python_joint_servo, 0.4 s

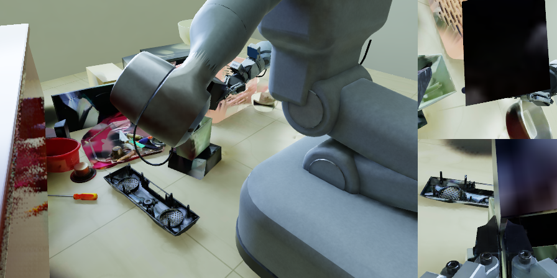R joints -28 40 -41 86 30 23 -48, 352 -10 273, -7 93 -37, 97 15 18, 3. L joints 99 -29 -17 -120 -89 2 15, 347 115 349, 65 -71 -28, -26 -55 79, 100. Camera -424 737 780, 63 -57 -53, -67 -74 0
right.servo_j([-0.493, 0.699, -0.707, 1.502, 0.524, 0.398, -0.837])
right.gripper.move(0.003)
left.servo_j([1.719, -0.501, -0.292, -2.091, -1.556, 0.027, 0.257])
left.gripper.move(0.100)

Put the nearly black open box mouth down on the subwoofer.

right.servo_j([-0.494, 0.718, -0.697, 1.490, 0.544, 0.400, -0.821])
right.gripper.move(0.000)
left.servo_j([1.684, -0.521, -0.273, -2.089, -1.570, 0.051, 0.267])
left.gripper.move(0.101)
